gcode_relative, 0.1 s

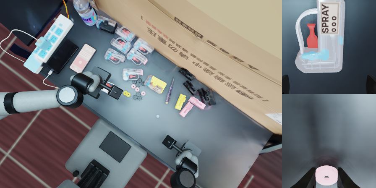R 392 -265 19, -1 -14 -99, 100 0 -1, 18. L 412 203 78, -3 -1 -100, -99 -14 3, 67. Camera 441 -2 834, 6 6 -100, 59 -81 -1

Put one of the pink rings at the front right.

T1 G91 G1 X-0.1 Y-0.4 Z-1.2 A0.0 B0.0 C0.0 S5.2
T2 G91 G1 X-1.7 Y-0.1 Z-2.4 A0.0 B0.5 C0.0 S67.1
